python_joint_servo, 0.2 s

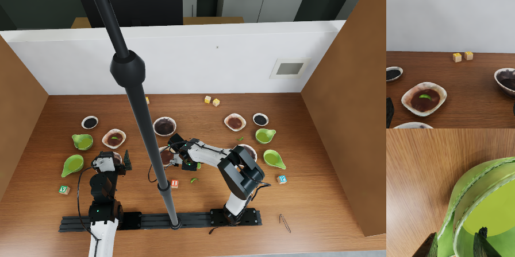R joints 43 94 54 -41 15 -40, 251 -73 68, 29 -8 -95, 94 -14 30, 23. L joints 2 0 1 -5 1 -1, 242 255 191, 100 3 -8, 3 -100 2, 101. Camera -175 -49 995, 55 -4 -83, -4 -100 2
right.servo_j([0.754, 1.646, 0.945, -0.714, 0.262, -0.692])
right.gripper.move(0.023)
left.servo_j([0.041, 0.000, 0.022, -0.092, 0.024, -0.025])
left.gripper.move(0.101)

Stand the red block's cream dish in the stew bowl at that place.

right.servo_j([0.811, 1.540, 0.992, -0.780, 0.277, -0.688])
right.gripper.move(0.024)
